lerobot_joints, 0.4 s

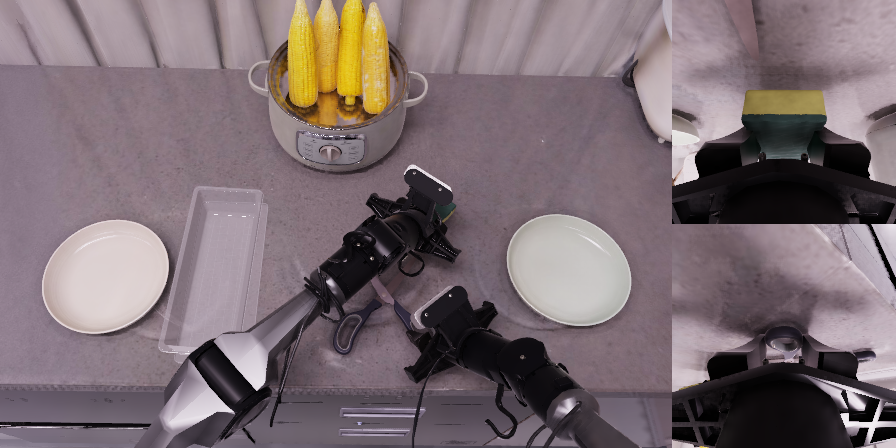R joints 16 84 -33 69 18 -86, 301 -152 16, 50 41 -76, -63 78 1, 38. L joints -46 148 -140 8 43 -11, 479 -163 45, 58 -43 -69, 62 78 3, 39. Camera 16 -8 856, 49 -1 -87, 0 -100 1
{"right_j1.pos": 16.0, "right_j2.pos": 83.7, "right_j3.pos": -33.1, "right_j4.pos": 69.1, "right_j5.pos": 18.1, "right_j6.pos": -85.5, "right_grip.pos": 44, "left_j1.pos": -45.7, "left_j2.pos": 147.5, "left_j3.pos": -139.7, "left_j4.pos": 8.4, "left_j5.pos": 42.7, "left_j6.pos": -10.8, "left_grip.pos": 46}

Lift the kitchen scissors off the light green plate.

{"right_j1.pos": 27.7, "right_j2.pos": 82.1, "right_j3.pos": -35.5, "right_j4.pos": 15.4, "right_j5.pos": 13.2, "right_j6.pos": -19.9, "right_grip.pos": 0, "left_j1.pos": -42.7, "left_j2.pos": 132.6, "left_j3.pos": -120.2, "left_j4.pos": 9.4, "left_j5.pos": 36.8, "left_j6.pos": -12.4, "left_grip.pos": 38}
